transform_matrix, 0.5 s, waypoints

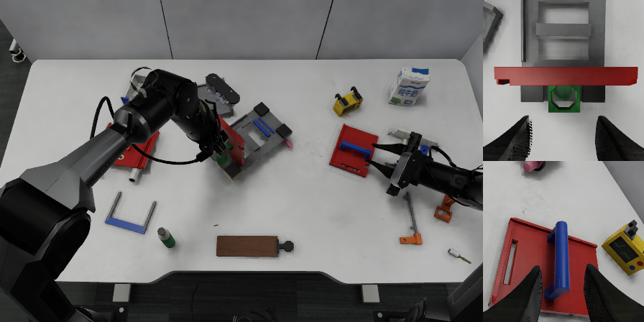R 379 -284 56, 57 70 -43, 79 -32 52, 31. L 358 83 154, 15 -21 -97, -75 -66 3, 46. Camera -14 16 840, 43 1 -90, 2 -100 0
right matrix: -0.234 0.790 0.567 0.379 0.634 -0.318 0.705 -0.284 0.737 0.524 -0.427 0.056; gripper: 0.031
left matrix: 0.641 -0.753 0.149 0.358 -0.723 -0.658 -0.211 0.083 0.257 0.027 -0.966 0.154; gripper: 0.046

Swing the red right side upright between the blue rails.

right gripper: 0.030
left matrix: 0.623 -0.765 0.163 0.366 -0.737 -0.644 -0.206 0.079 0.263 0.008 -0.965 0.138; gripper: 0.047
